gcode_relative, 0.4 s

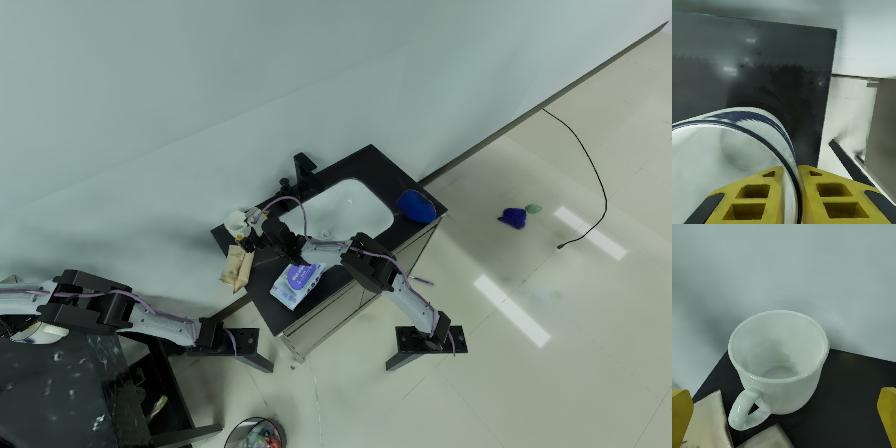R 349 259 110, 57 77 -30, 80 -60 1, 94. L 40 727 191, 21 19 -96, 69 -72 1, 7. Camera -166 -16 943, 53 -1 -85, -1 -100 1

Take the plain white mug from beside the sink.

T1 G91 G1 X11.6 Y20.2 Z-8.0 A0.1 B-0.1 C-0.1 S94.4
T2 G91 G1 X0.0 Y-0.3 Z0.9 A0.0 B-0.2 C0.0 S33.5
